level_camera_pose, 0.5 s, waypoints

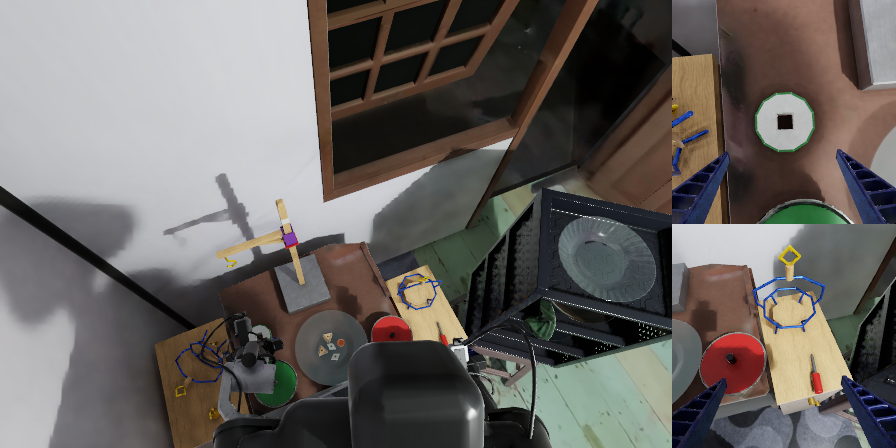R 275 1136 199, -15 61 78, 98 1 17, 103. L -261 1250 234, -15 86 49, 95 -1 30, 97. Camera 1342, -1 89 46, 100 1 0
R569784300485561578598501517103 L435813308485586549595499530097

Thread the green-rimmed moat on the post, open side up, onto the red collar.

L435817310483587547594500533096
